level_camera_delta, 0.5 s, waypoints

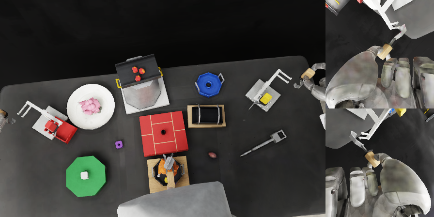R 470 891 418, -52 62 59, -73 3 -68, 15, tips -38 -83 195, -37 -105 194, -19 -77 100, 0 -79 94, 19 -84 81. L -501 876 282, 35 62 70, -90 3 43, 15, tips -40 86 193, -39 109 194, -17 76 101, 2 78 95, 21 81 85. Camera 1073, 0 95 32, 100 0 0

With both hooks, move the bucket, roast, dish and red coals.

R498539502500500500485t500500500i500500500 L502552503500500500485t500500500i500499500
